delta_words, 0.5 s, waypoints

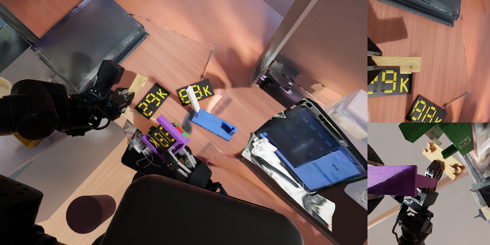R -27 720 68, -61 -29 74, -57 -49 -66, 34. L -168 753 237, 34 81 48, 82 0 -57, 13. Camera 853, 0 98 20, 100 0 0

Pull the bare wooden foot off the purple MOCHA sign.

R near 1 tipaway 0 close 34 L left 6 down 31 away 76 tipnear 18 ccw 8 tipleft 11 close 13
